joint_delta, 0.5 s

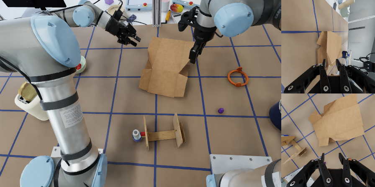R joints 98 -86 101 -106 -90 -51, 491 -173 236, -1 1 -100, 86 -51 -1, 57. L joints -84 -126 -78 -89 39 28, 667 107 168, -16 -80 -58, -9 -57 81, 41. Camera 1 -2 775, 49 10 -87, 6 -100 -8

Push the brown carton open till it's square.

R513503513485500430490 L496424565439439571490
